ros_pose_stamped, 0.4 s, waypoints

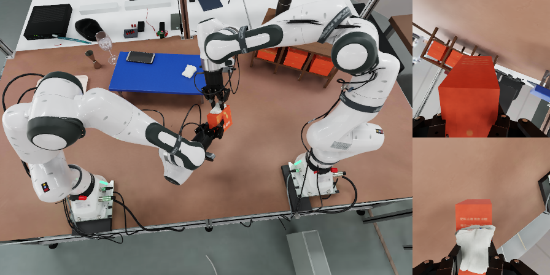R 248 -101 251, -53 -8 -84, -49 -78 38, 37. L 203 -94 202, 78 -59 -20, 47 77 -43, 50. Camera -320 -10 1136, 43 -3 -90, -10 -99 -2
right_pose: {position: {x: 0.2479, y: -0.1012, z: 0.2506}, orientation: {x: 0.910, y: -0.304, z: -0.250, w: 0.126}}
right_gripper: {position: 0.0369}
left_pose: {position: {x: 0.2034, y: -0.0941, z: 0.2015}, orientation: {x: 0.073, y: 0.773, z: -0.330, w: 0.537}}
left_gripper: {position: 0.0496}

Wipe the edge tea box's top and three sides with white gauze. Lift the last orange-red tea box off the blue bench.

right_pose: {position: {x: 0.2805, y: -0.1426, z: 0.2209}, orientation: {x: 0.912, y: -0.314, z: -0.230, w: 0.125}}
right_gripper: {position: 0.0000}
left_pose: {position: {x: 0.1992, y: -0.0941, z: 0.2027}, orientation: {x: 0.075, y: 0.771, z: -0.332, w: 0.538}}
left_gripper: {position: 0.0105}
